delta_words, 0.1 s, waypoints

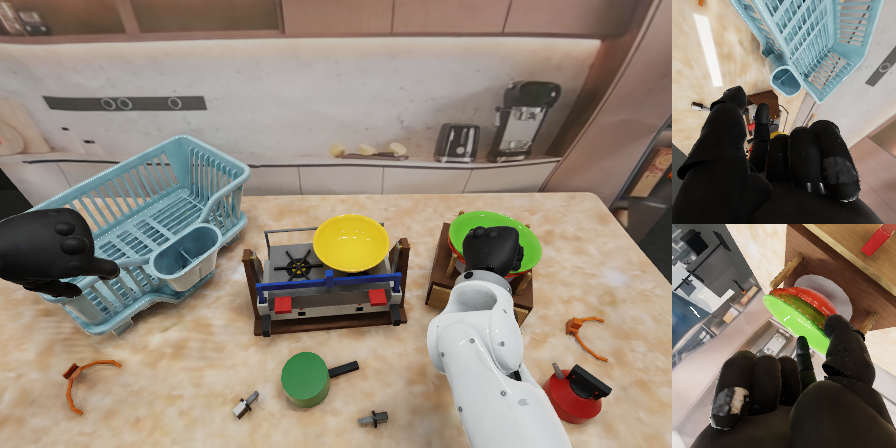R 271 525 419, 23 86 45, -40 50 -77, 41, tips -11 -128 188, -10 -172 187, -10 -140 106, 3 -137 95, 18 -130 87. L -353 422 303, 1 100 0, 66 0 75, 24, tips -4 137 180, -2 172 178, -15 141 92, 4 140 85, 17 139 82. Camera 692, -1 71 70, 100 1 0

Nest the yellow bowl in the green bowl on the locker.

R left 10 up 45 near 10 tipaway 0 open 4t500500500i500500500 L up 1 tipaway 0 open 3t501501499i501499499
